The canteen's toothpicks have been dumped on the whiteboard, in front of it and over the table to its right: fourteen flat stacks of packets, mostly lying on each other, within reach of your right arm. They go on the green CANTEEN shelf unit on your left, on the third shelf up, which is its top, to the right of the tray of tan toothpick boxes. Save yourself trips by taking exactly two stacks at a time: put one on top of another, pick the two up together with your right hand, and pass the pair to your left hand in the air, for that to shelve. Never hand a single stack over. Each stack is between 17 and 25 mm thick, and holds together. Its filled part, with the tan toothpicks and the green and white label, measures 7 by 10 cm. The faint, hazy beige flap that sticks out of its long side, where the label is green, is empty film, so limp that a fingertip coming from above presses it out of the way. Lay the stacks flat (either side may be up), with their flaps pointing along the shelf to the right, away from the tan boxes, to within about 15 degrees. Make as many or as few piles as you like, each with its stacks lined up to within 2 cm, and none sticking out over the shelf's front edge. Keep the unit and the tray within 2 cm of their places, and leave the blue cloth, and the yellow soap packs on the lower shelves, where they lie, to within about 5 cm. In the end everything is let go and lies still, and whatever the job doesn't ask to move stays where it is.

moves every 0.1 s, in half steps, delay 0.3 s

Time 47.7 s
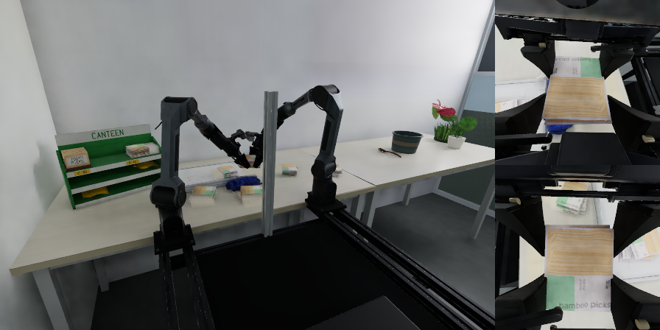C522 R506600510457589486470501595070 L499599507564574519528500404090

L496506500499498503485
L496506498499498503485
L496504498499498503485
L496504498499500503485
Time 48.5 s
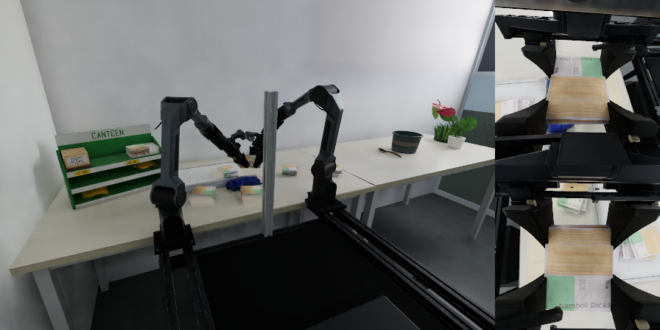C522 R506600510457589486469501595070 L499599508564574520529501404069

R500500500500500500532 L497504499
R500500500500500500532 L497504499
R500500500500500500521
R502504499 L506486506
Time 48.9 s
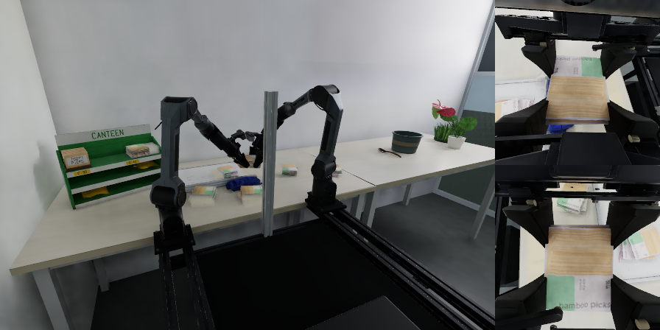C522 R506600510457589486469500595074 L499600507563575520529501404069

R502504499 L507482507504498495490
R502504499 L505482508504498495490
R502504499 L505484508504500495490
L493472504
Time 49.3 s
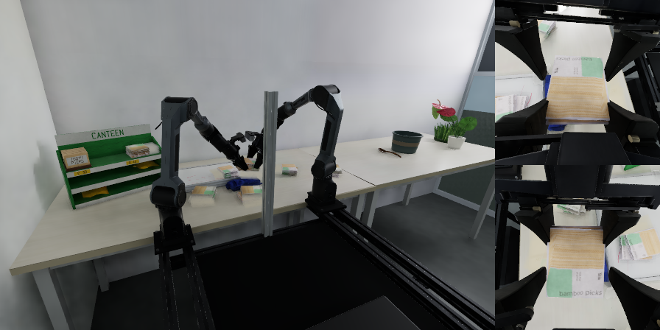C522 R505600510457589486469500595099 L498603506561577518529500404069

L482460497
L448434485502496499490
L420416474500492500490
L389426473500468500490
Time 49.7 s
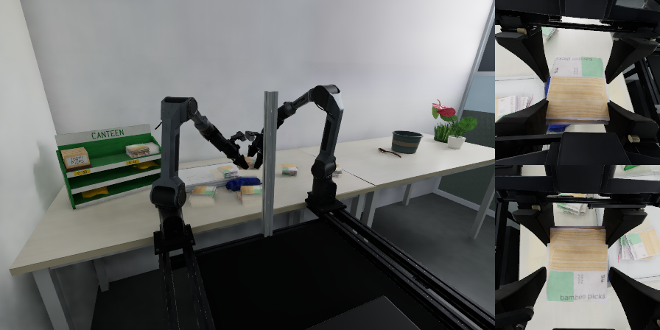C522 R505600510457589486469500595099 L498600507563575520530500405069

R503504498 L369442471501446497490
R493510493500500496500 L365460476501426494490
R478512488500502496500 L363480482502418496490
R443520472500510493500 L362490490502412496490
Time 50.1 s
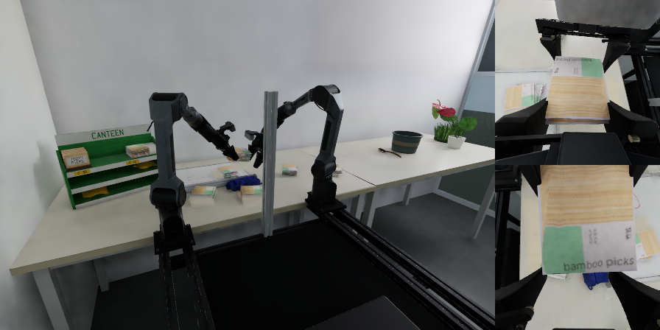C522 R505599510456589486470500596099 L484588505560575528539503408069

R412524461502516492500 L360490491503412498490
R383526453502524492500 L357490490503412498490
R368528448504528491500 L356490489504412500490
R361528443504530491500 L355490487504412500490
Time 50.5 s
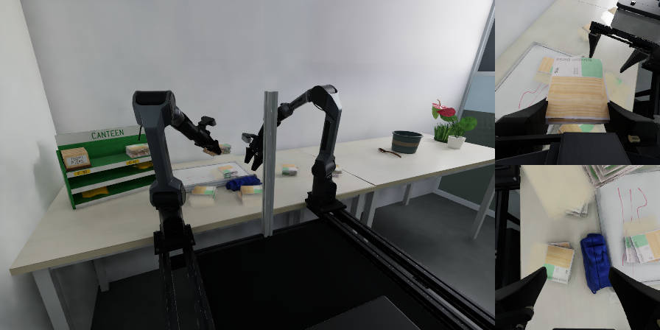C522 R501602507459590486472502596099 L462583502544572553575503434069

R360530442505530492500 L353488488507412500490
R369526445503528493500 L352486486507412500490
R376524448503526493500 L352484486507412500490
R407516461502520496500 L357482486508416502490
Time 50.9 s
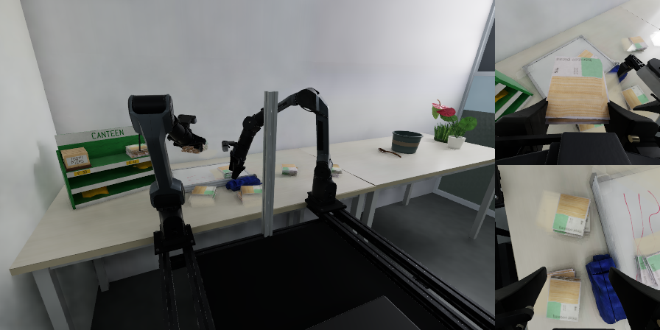C522 R481608497465593492485502599099 L440580500515571569597502477069

R438510473502516496500 L362482487508420502490
R470502486501508497500 L368476488511424503490
R484496493 L373472492512426504490
R492494495 L400474499510444505490
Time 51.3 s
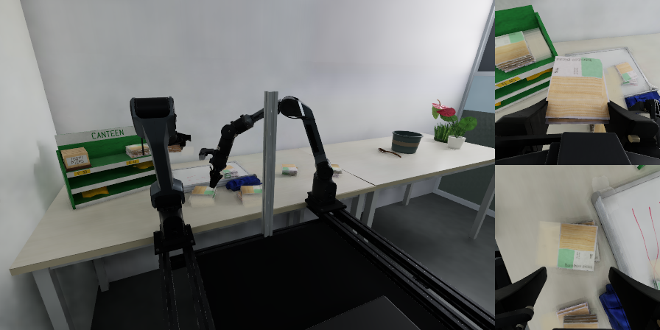C522 R462614489468595498497501600099 L418579497482571568597501525069

R493494497 L426482502508460505490
R493494497 L459490502503480505490
R495494496 L479494504502492503490
R496494498 L490496506
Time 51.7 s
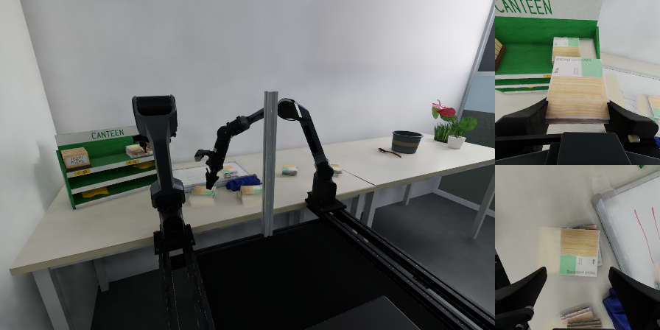C522 R460614488470595499499501600099 L399576494456568559580500560069

R497496499 L493496507
L494496509
L494494509
L495494508
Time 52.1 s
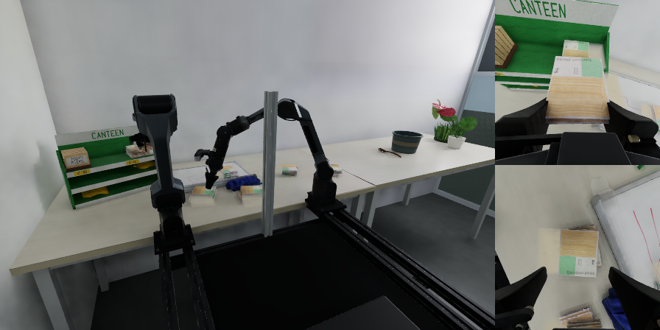C522 R460614488470595499500501600099 L396576494452568556575498566069

L498496504
L499496503
L500498504
hold
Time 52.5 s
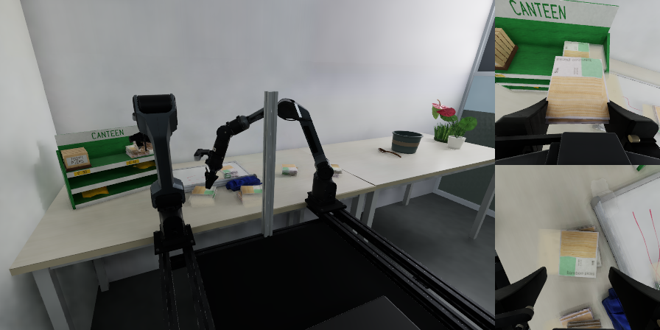C522 R460614488469595500500500600099 L395575494452567556575500566069

hold
hold
hold
hold
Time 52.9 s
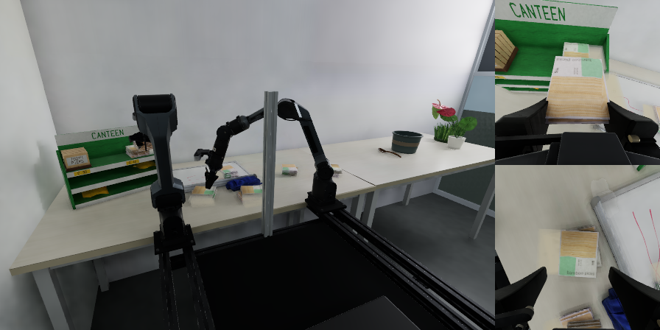C522 R460614488469595500500500600099 L395575495451567556576500565069

R497516499500504500500 L490500511
R494530499 L481500522
R494552499500506500500 L455502549502500503490
R493568500500506500500 L437502573505500504490
R496564500 L421502589505500504490
R498552501 L414500596506500506490
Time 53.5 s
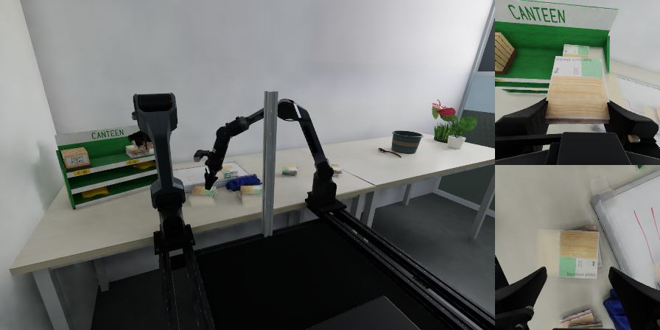C522 R459616488470595500501501600099 L393575497451567556576500565069

R498530501501502502492 L425510584505500504490
R498514501499500503492 L439520569
R500508500499500503485 L464528541
R500506500501500502485 L482528521
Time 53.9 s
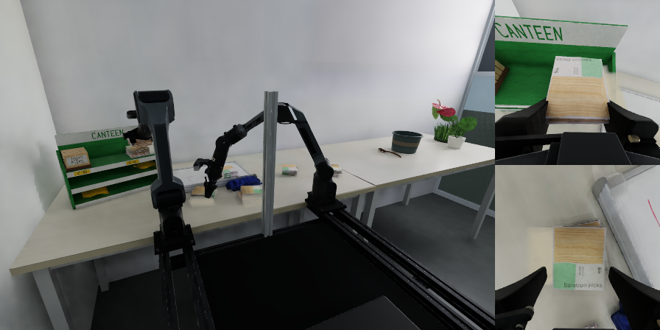C522 R459625488470595501503501600098 L380577512449564557576501565069

R502492499501500502485 L494514506503500501520
R502476499500500500485 L498502501503500501520
R501448509500506500485 L500502496502500499513
R502424518500512500485 L500508493
